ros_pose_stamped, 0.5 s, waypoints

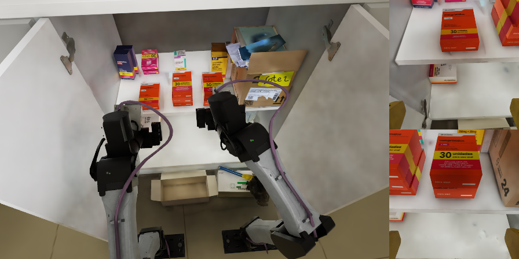R 335 -68 410, 86 2 -51, 3 -100 1, 94. L 298 187 402, 86 -1 -52, -2 -100 0, 94. Camera -97 34 938, 57 -3 -82, -7 -100 -1
right_pose: {position: {x: 0.3351, y: -0.0678, z: 0.4096}, orientation: {x: -0.870, y: -0.015, z: -0.493, w: 0.000}}
right_gripper: {position: 0.0937}
left_pose: {position: {x: 0.2975, y: 0.1865, z: 0.4024}, orientation: {x: 0.871, y: -0.008, z: 0.492, w: 0.004}}
left_gripper: {position: 0.0937}

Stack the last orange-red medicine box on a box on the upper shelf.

right_pose: {position: {x: 0.3303, y: -0.0707, z: 0.4089}, orientation: {x: -0.872, y: -0.007, z: -0.489, w: -0.005}}
right_gripper: {position: 0.0944}
left_pose: {position: {x: 0.2976, y: 0.1865, z: 0.4026}, orientation: {x: 0.870, y: -0.008, z: 0.492, w: 0.004}}
left_gripper: {position: 0.0943}
